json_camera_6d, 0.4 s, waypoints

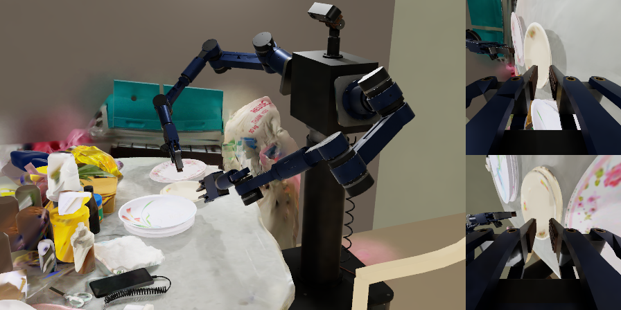R -208 46 2115, 30 83 -47, -18 53 83, 19. L -112 136 1912, -41 24 88, 28 95 -13, 17. Camera 851, 0 -94 -34
{"right": {"position": [-0.208, 0.046, 2.115], "rotation": [-0.938, 0.159, -0.309, -0.182, 0.535, 0.825], "gripper": 0.019}, "left": {"position": [-0.112, 0.136, 1.912], "rotation": [0.869, -0.190, 0.457, 0.277, 0.952, -0.131], "gripper": 0.017}}

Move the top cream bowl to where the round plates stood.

{"right": {"position": [-0.202, 0.057, 2.117], "rotation": [-0.938, 0.157, -0.310, -0.184, 0.532, 0.826], "gripper": 0.021}, "left": {"position": [-0.114, 0.146, 1.928], "rotation": [0.869, -0.191, 0.456, 0.278, 0.952, -0.130], "gripper": 0.019}}
